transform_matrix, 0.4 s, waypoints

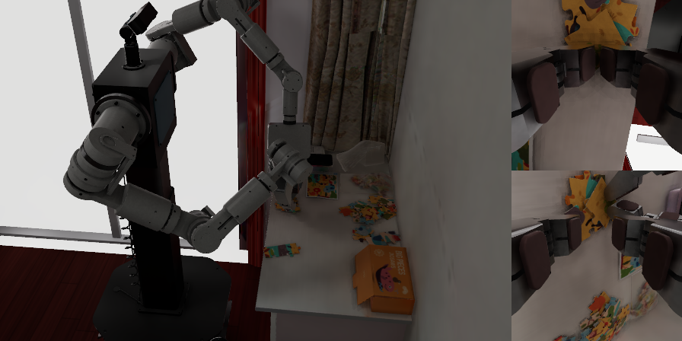R 504 58 60, 10 57 -82, 17 80 58, 47. L 483 128 11, 3 -29 -96, -99 -10 0, 20. Camera 539 -1560 1284, -9 82 -56, 99 10 0
right matrix: -0.981 0.166 0.105 0.504 0.196 0.800 0.567 0.058 0.010 0.576 -0.817 0.060; gripper: 0.047
left matrix: 0.100 -0.995 0.029 0.483 -0.952 -0.104 -0.289 0.128 0.291 0.002 -0.957 0.011; gripper: 0.020

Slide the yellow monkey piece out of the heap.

right matrix: -0.982 0.151 0.115 0.515 0.189 0.737 0.649 0.087 0.013 0.659 -0.752 0.032; gripper: 0.026
left gripper: 0.021
